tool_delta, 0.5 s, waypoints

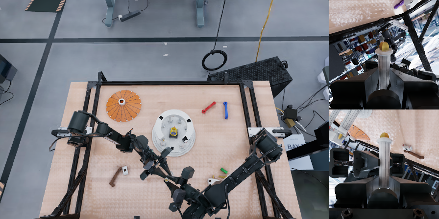R -9 880 69, -78 35 52, -34 46 -82, 17. L -8 907 86, 71 13 -70, 67 -44 60, 18. Camera 1040, -2 91 41, 100 2 0

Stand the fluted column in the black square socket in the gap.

R500499500501500500483 L500500500500500500511
